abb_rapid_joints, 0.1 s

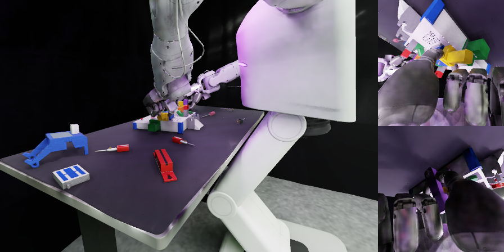R joints 63 -47 5 82 -110 -3 -2, 496 -128 52, 8 37 -93, -97 -20 -16, 19, tips -37 -81 197, -34 -106 195, -18 -75 99, 1 -78 90, 19 -87 80. L joints 97 -52 -41 104 -71 -25 -23, 445 127 77, 10 -49 -86, 98 20 0, 28, tips -44 78 197, -43 115 198, -17 75 101, 3 76 93, 21 82 84. Camera -30 775 243, 47 -85 -26, -88 -48 0
T_ROB_R: MoveAbsJ [63.1,-46.7,5.0,82.4,-109.6,-3.0,-1.9], vmax, fine, tool0;
T_ROB_R: g_MoveTo 19.1;
T_ROB_R: Set_thumb [-36.8,-81.2,196.7];
T_ROB_R: Set_index [-34.0,-106.2,195.5];
T_ROB_R: Set_middle [-17.5,-74.6,98.9];
T_ROB_R: Set_ring [1.1,-78.3,90.5];
T_ROB_R: Set_little [19.4,-86.6,80.0];
T_ROB_L: MoveAbsJ [96.9,-52.2,-40.6,103.6,-70.8,-25.4,-23.4], vmax, fine, tool0;
T_ROB_L: g_MoveTo 28.5;
T_ROB_L: Set_thumb [-43.8,77.5,196.8];
T_ROB_L: Set_index [-42.6,115.4,197.7];
T_ROB_L: Set_middle [-16.6,74.8,100.8];
T_ROB_L: Set_ring [2.7,75.8,92.7];
T_ROB_L: Set_little [20.6,82.5,84.2];

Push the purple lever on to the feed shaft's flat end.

T_ROB_R: MoveAbsJ [63.0,-46.6,5.0,82.7,-109.7,-3.0,-2.2], vmax, fine, tool0;
T_ROB_R: g_MoveTo 4.5;
T_ROB_R: Set_thumb [-36.9,-80.9,196.8];
T_ROB_R: Set_index [-34.1,-106.3,195.5];
T_ROB_L: g_MoveTo 19.6;
T_ROB_L: Set_thumb [-44.1,76.9,197.0];
T_ROB_L: Set_index [-42.9,116.0,197.9];
T_ROB_L: Set_ring [2.8,75.7,92.8];
